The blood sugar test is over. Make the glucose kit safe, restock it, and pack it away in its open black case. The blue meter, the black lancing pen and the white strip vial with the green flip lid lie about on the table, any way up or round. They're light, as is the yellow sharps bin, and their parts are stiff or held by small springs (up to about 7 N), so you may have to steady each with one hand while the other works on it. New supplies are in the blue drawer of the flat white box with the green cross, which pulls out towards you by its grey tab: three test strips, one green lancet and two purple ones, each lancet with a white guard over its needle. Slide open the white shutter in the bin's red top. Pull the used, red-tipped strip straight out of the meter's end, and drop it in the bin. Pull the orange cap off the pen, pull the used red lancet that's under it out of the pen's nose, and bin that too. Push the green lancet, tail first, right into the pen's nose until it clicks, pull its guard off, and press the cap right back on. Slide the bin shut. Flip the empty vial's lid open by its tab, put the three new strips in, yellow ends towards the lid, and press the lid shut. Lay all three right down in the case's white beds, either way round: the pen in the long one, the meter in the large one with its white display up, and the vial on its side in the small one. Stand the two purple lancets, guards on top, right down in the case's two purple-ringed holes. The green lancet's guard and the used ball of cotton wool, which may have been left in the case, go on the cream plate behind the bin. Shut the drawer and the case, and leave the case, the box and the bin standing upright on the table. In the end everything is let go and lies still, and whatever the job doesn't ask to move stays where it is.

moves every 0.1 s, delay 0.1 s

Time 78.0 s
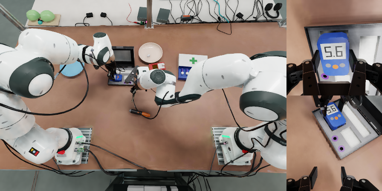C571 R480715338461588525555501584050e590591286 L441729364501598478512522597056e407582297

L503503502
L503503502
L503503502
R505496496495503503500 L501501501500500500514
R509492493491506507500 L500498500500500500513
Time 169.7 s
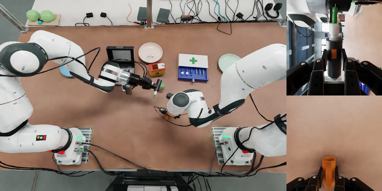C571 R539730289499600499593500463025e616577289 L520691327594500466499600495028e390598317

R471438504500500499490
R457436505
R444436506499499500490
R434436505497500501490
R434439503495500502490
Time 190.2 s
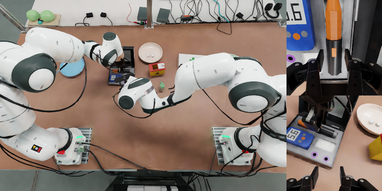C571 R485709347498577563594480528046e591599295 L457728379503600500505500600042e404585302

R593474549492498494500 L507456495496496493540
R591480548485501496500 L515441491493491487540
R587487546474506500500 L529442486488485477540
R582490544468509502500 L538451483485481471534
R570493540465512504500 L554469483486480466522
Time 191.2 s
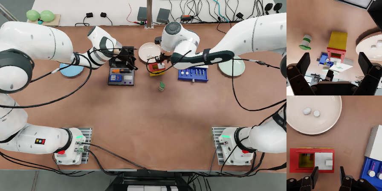C571 R536704379503599511599496515046e622588307 L492705373562578498484515598088e396582302

R493502501487502503500 L546529511515501494500
R491500498491500502500 L534522514513501496500
R490497496494499502500 L521514514507500497500
R491496495495499502500 L512509512504499498500
R493495495495498502500 L507505510
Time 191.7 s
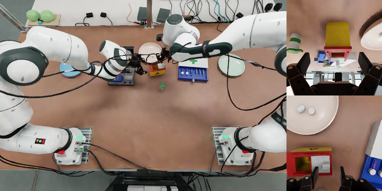C571 R536706381501600504599498512046e623592311 L504712374565575508488501599088e399590309

R494495495495499501500 L505503508
R495496497496499501500 L505504505
R496498499 L504505504
R497500500 L504505503
R498502500 L503505503
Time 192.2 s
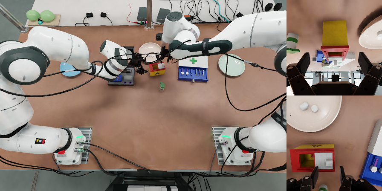C571 R534704380500600500599500513046e623592312 L505712375566575509486500599088e399592311

L502503503
L501501502
hold
R502499500
R502499501 L500498498
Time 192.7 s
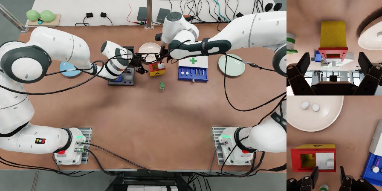C571 R534705379500600499599501513046e623593312 L505713376566574509486500599088e399593312

R502499500 L499499498
R502499500
R502499500 L498499499
R502499500 L498500499
R502499500 L498500499
R502499500 L498500499
R502499500 L498500499
R502499500 L498500499
R502499500 L498500499
R502499500 L498500499
R502499500 L498500499
R502499500 L498500499
R502507501 L505507500
R501515502501499500500 L511514501
R501523501 L519522502500499500500
R498530501 L526530504
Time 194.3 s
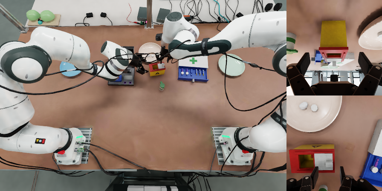C571 R535707380501600499599500513046e623594313 L506715375566575509486500599088e400595313

R496530501 L528530507
R494528502 L527528509
R494521503 L521520510
R494515504 L515513510
R494510505502498500500 L511508509
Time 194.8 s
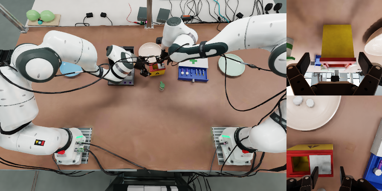C571 R535712379500600497599500513046e622595314 L511721375566575509485501599088e404600315

R494509505503498500500 L509506508
R494508505503498500500 L508505507
R494508504 L508506505
R496507503 L506506504
R497504503 L504504502
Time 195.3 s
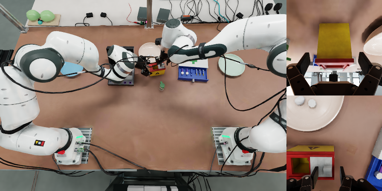C571 R534714379500600500599500516046e622596314 L513722377566574510485500599088e405602316

R498501503 L501502501
R499498502
R499497501 L499498500
R499498500 L499497499
L499497499
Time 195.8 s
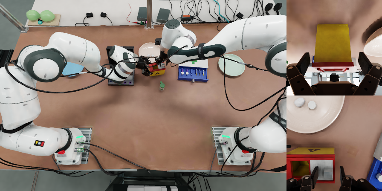C571 R534714380500600500599500514046e622597315 L514723378566574510485500599088e405603317

R500499498 L498498498
R501500498 L498498498
R501500498 L498498498
R501500499 L498498498
R501500499 L498498498
R501500499 L498498498
R501500499 L498498498
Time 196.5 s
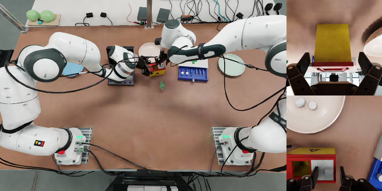C571 R534714380500600500599500514046e621597315 L514723378566574510485500599088e405603317

L498498498
L498498498
L498498498
L498499498
L498500498
L499500498
hold
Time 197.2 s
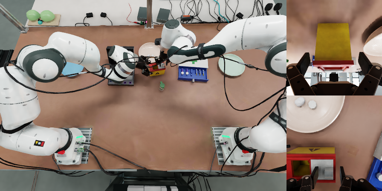C571 R534714380500600500599500514046e621597315 L514723377566574510485500599088e405603316

hold
hold
hold
R501500500500500500460 L500500500499500500460
R501500500500500500460 L500500500499500500460
R501500500500500500460 L501500500500501500460
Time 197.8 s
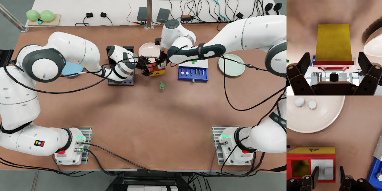C571 R534714380500600500599500514028e621597315 L513723377566574510484500599073e405603316

R500500500499500500471 L500500500500501500460
R500500499499500500483 L500500500500501500460
R500500499500500500483 L500500500500501500460
R500500500500500500483 L500500501500501500460
hold
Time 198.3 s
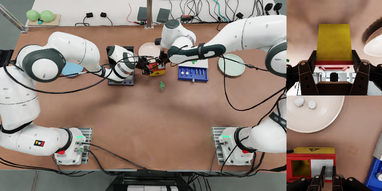C571 R534714380500600500599500514017e622597315 L513722377566574510485501599065e405602316

hold
hold
hold
R493500499 L502500501
R486500498 L503500501
R477500497 L503500501
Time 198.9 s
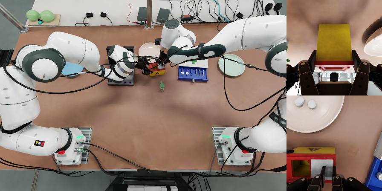C571 R534714380500600500599500514017e620598315 L513722377566574509486501599065e405602316

R468500496 L505500501
R462500494 L506500501
R459500493 L507500500
R463500494 L507500501
R469500495 L508500501
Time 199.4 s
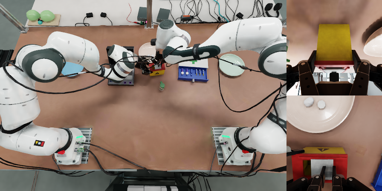C571 R524714378501600500599499514017e617601316 L513722377566575509486501599065e405602316

R477500497 L507500501
R484500498 L507500501
R488500498 L507500502
R490500498 L507500501
R493500499 L506500501
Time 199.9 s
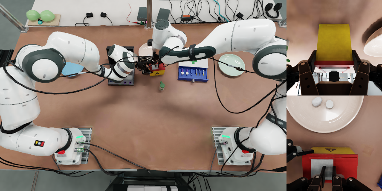C571 R522714378501600499599499514017e615603316 L513722377566575509486501599065e405602316

R496500499 L504500501
R498500499 L503500501
R500500499 L502500500
L502500500
L502500500
L502500500
L502500500
L502500500
L502500500
L502500500
L502500500
L503500500
L503500500
R500500499500499501517 L503500500500500499521
R500500499500499501517 L503500500500500499521
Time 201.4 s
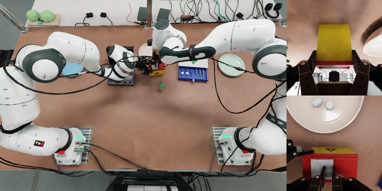C571 R522714379501600500599499514020e614603316 L513722377566575509485501599068e405602316

R500500499500499501517 L503500500500500499521
R502500498500500500509 L501501501500499500516
R506500498 L496504504
R506500499 L494505505
R506499500 L495505504
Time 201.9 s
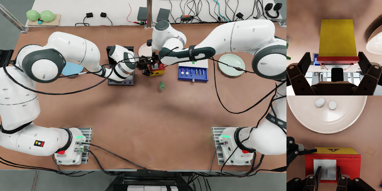C571 R521715378500600500599500514033e614603316 L514722377566574509485500599087e406602316

R504498499 L496504503
R503497499 L498502502
R502497498
R502497498
R501498498
